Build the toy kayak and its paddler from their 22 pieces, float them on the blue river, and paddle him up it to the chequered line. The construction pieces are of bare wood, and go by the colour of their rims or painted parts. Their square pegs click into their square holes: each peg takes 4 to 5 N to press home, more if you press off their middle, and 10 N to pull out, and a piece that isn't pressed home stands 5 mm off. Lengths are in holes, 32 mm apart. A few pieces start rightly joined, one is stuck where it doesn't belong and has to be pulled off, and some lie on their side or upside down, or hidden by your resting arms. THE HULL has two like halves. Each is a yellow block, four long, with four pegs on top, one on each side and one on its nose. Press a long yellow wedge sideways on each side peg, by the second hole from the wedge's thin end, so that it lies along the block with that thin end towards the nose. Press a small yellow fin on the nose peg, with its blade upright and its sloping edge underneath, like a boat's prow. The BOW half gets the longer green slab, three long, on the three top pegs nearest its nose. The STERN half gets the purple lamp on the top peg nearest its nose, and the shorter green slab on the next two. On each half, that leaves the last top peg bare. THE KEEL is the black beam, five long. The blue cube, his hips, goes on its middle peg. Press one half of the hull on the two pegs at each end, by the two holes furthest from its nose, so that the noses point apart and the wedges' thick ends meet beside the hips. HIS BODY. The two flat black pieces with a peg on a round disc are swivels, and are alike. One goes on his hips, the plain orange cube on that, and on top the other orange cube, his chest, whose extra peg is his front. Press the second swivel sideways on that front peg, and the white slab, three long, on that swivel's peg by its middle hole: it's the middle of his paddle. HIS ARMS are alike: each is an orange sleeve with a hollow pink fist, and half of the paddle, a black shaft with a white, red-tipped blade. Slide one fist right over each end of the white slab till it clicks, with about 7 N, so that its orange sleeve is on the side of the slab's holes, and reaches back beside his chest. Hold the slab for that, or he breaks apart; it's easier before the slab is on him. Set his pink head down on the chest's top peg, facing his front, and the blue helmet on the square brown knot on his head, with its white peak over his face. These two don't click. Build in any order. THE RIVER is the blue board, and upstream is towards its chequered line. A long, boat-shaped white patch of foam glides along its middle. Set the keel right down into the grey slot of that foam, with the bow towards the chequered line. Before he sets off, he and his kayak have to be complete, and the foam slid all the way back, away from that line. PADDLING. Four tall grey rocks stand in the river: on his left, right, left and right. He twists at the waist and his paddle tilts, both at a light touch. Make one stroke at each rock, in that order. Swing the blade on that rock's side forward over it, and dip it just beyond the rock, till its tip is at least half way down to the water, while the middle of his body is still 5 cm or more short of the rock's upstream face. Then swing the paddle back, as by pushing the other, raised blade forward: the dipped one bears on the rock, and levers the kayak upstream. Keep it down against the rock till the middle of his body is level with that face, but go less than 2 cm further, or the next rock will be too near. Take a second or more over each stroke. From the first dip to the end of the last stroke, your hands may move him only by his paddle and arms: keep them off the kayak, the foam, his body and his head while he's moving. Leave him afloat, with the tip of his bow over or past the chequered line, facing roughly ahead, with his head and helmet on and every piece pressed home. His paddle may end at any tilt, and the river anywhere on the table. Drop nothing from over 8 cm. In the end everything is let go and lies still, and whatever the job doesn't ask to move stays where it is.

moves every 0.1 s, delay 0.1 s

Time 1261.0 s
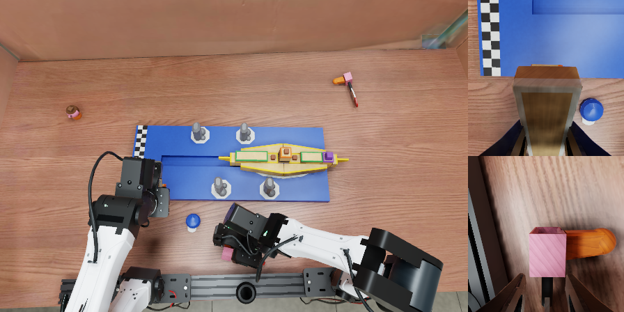C569 R501719261462590478521532593034 L451691296498595532600502499031

R502505498 L502497502
R502503500 L502497502
R502503500 L501497502
R502503500 L501497502
R502503500 L502497502
R502503500 L502497502
R502503500 L501497502
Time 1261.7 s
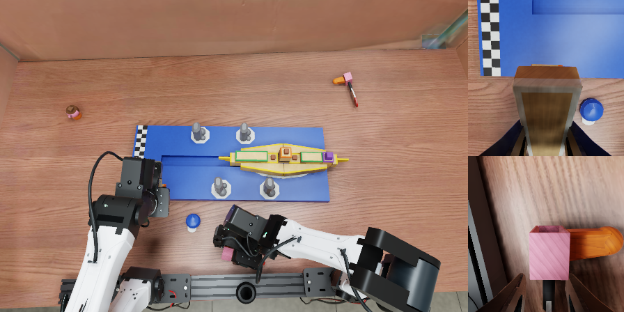C569 R501720261462590478521532592034 L451691296498595532600502499031

R502502500 L501497502
L502497502
L502497502
L501497502
L501497502
L502497502
L502497502
L501497502
L501497502
L502497502
L502497502
L501497502
L501497502
L502497502
L502497502
L501497502
L501497502
R500500500500500500466 L509485508502505497490
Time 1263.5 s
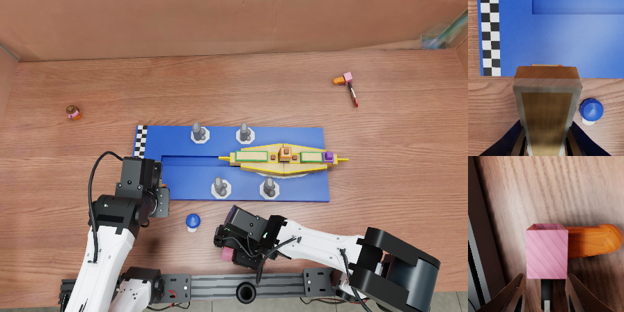C569 R502720261463590478522531592034 L451691296498595532600502499031

R500500500500500500466 L516472513503507495490
R500500500500500500489 L522460518505509493490
R500500500500500500493 L521464517506509493490
R500500500500500500493 L524466516506510492490
R500500500500500500493 L528465516505511491490
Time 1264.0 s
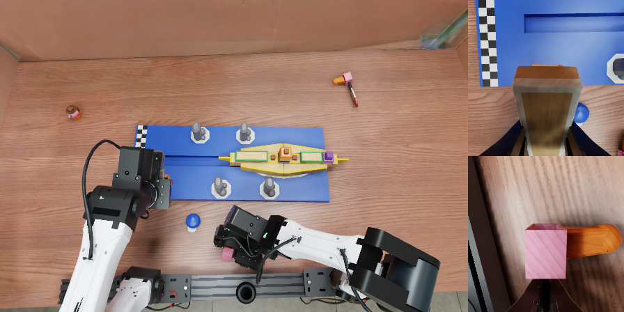C569 R502720261463590478522531592008 L454683301504594535600498495031

L532459520506513490490
L527466516506511491490
L528468516506512490490
L531468517506513489490
L536463520507514488490
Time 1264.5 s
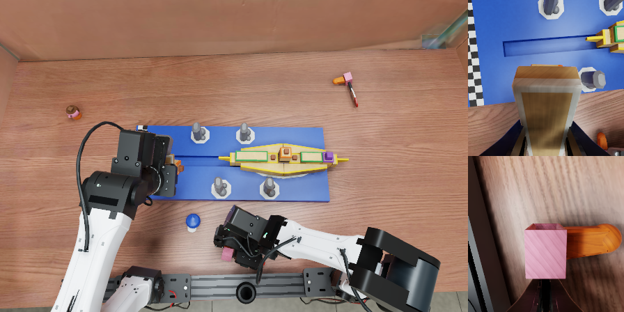C569 R502720261463590478522531592008 L463672308517590540598488486031

L531469515506512490490
R499482500 L538464520508515488490
R499463500 L546458527510517485490
R495455508502503504493 L550457530511519483490
R483452519507505512493 L548462524510518484490
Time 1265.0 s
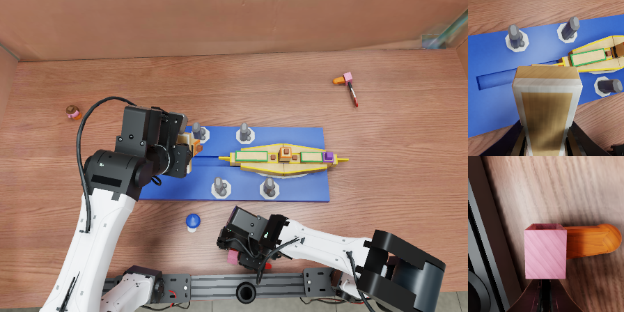C569 R505715259468592476524532592008 L475661319535583544593476471031

R486458523508507513493 L544467519509518485490
R492467526508510512493 L544469519509518485490
R493472531509512513493 L545470521509518485490
R494476530508512512493 L543473518508517486490
R499481529508513511493 L543478518508518485490
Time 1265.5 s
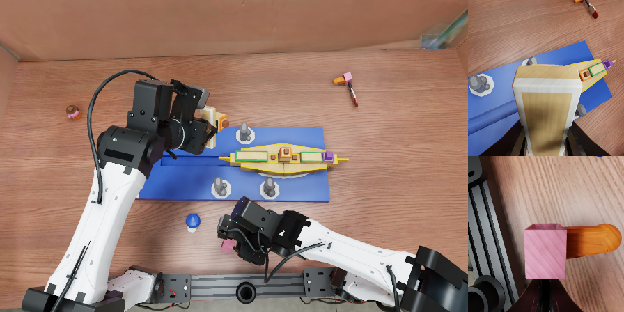C569 R502704268450586491529527592008 L491654330556570544581464453031

R502484529508514511493 L544481518509518485490
R503485527507513510493 L541484515509517486490
R503483530508515511493 L533485503505516488490
R503482533509516512493 L524483492502514490490
R504480537510518514493 L521497491504511492490
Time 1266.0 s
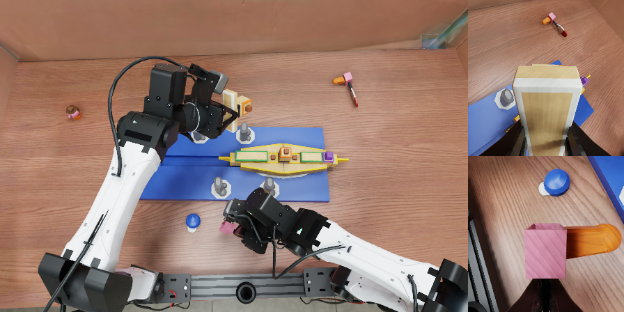C569 R501698279437577510541522588008 L501653336571558540569458441031

R505480538510519514493 L521511495507509494490
R507480538509519514493 L515516492503507497490
R507480537509520513493 L509506489501505498490
R507480538509520514493 L507491493503505498490
R508480538509520514493 L507488493503505497490
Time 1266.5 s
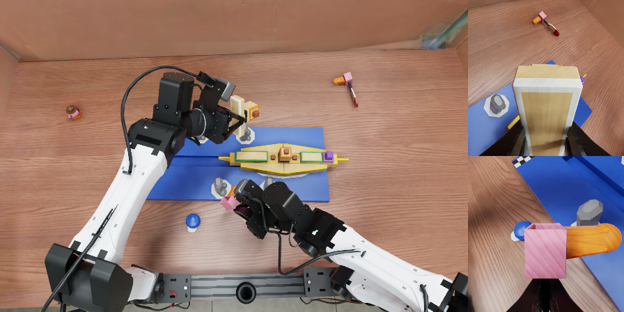C569 R501692291428561532554521582008 L504659336573556539566458438031

R510481539509520514493 L507487493503505498490
R510481538509520513493 L507488492503505498490
R510482538508521513493 L507487493503504498490
R510485539507521513493 L507487493503504498490
R512487540507521513493 L507488493503504498490
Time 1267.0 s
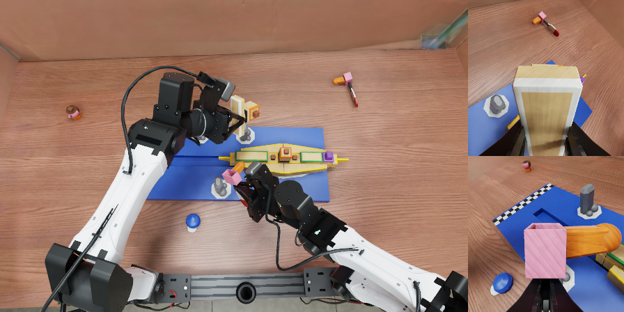C569 R502683305427538556566523571008 L504659336573556539566458438031

R513487540507522513493 L506488493503504498490
R513485536506520511493 L506487493503504498490
R512482534505518510493 L506487493503504498490
R512479532506515509493 L506488493503504498490
R509476530507513509493 L506487493503504498490
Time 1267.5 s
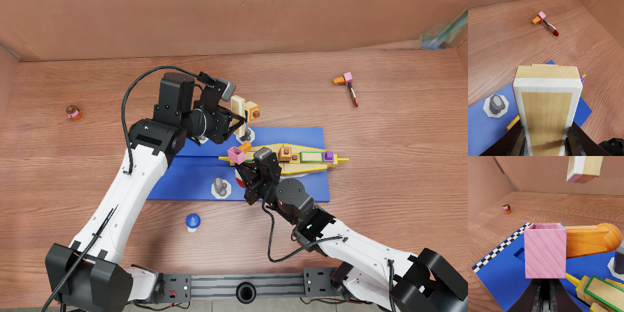C569 R503679317435522573576527559008 L504659336573556539566458438031

R507474527507511509493 L506488493503504498490
R505476521505509507493 L506487493503504498490
R504479516504507505493 L506487493503504498490
R503480513504505504493 L506487493503504498490
R503485509503503503493 L506487493503504498490
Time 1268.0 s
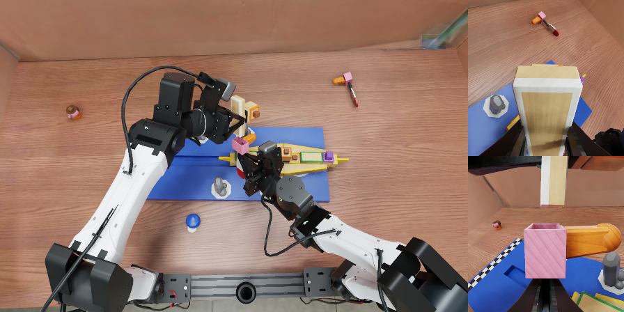C569 R505677321440518578579529554008 L504659336573556539566458438031

R502488507502502502493 L506488493503504498490
R502490505502502502493 L505488494503504498490
R502493504 L504489495502503498490
R502495502501502501493 L503490497502503498490
R503499502 L503491497502502498490
